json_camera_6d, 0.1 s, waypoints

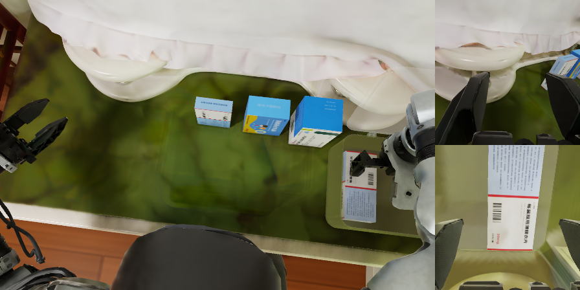R 288 52 621, -5 45 89, -100 -10 -1, 81. L -270 -52 562, 70 -67 26, 71 60 -37, 50. Camera 702, 0 -23 -97
{"right": {"position": [0.288, 0.052, 0.621], "rotation": [-0.082, 0.890, -0.448, -0.995, -0.096, -0.008], "gripper": 0.081}, "left": {"position": [-0.270, -0.052, 0.562], "rotation": [-0.085, -0.442, -0.893, 0.710, 0.602, -0.365], "gripper": 0.050}}

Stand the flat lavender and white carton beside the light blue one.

{"right": {"position": [0.296, 0.057, 0.652], "rotation": [-0.115, 0.889, -0.443, -0.993, -0.110, 0.036], "gripper": 0.082}, "left": {"position": [-0.270, -0.051, 0.562], "rotation": [-0.082, -0.441, -0.894, 0.712, 0.602, -0.362], "gripper": 0.050}}
